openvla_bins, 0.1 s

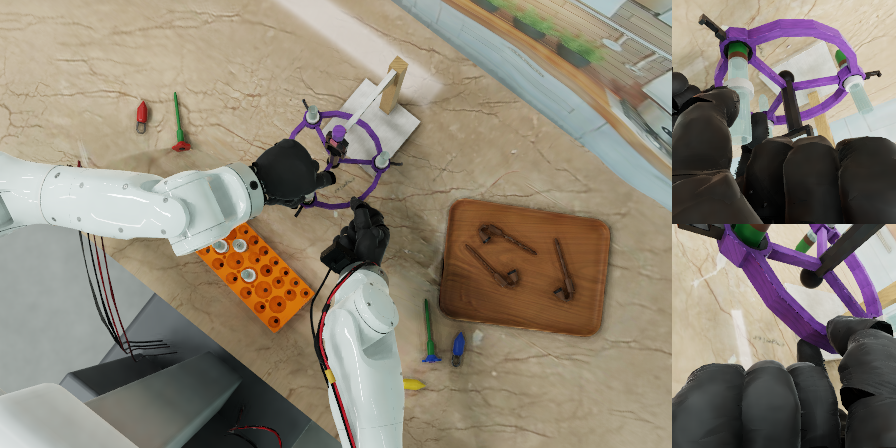R 37 -38 1200, -14 -98 12, -6 -11 -99, 12, tips -22 -120 186, -6 -144 193, -24 -119 109, -11 -114 98, 0 -120 88. L -41 -52 1121, 16 30 94, 61 -78 14, 12, tips -33 141 198, -28 154 190, -32 128 106, -16 126 95, -5 130 83. Camera 1292, 0 -11 -99

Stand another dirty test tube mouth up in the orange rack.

128 128 128 128 128 128 0 128 128 128 128 128 128 128 128 128 128 128 128 128 128 128 128 127 125 128 128 128 0 128 128 128 128 128 128 128 128 128 128 128 128 128 128 128
